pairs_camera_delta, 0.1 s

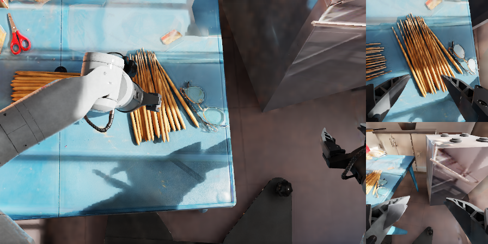R 354 22 968, -15 -61 78, 99 -16 7, 79. L -106 -43 1081, 20 13 97, 97 13 -22, 70. Camera 1099, 0 -26 -97

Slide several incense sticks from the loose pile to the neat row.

L: position x=+13 y=+1 z=+6 rotation rx=+1.5 ry=-6.6 rz=-7.1 grip=-1
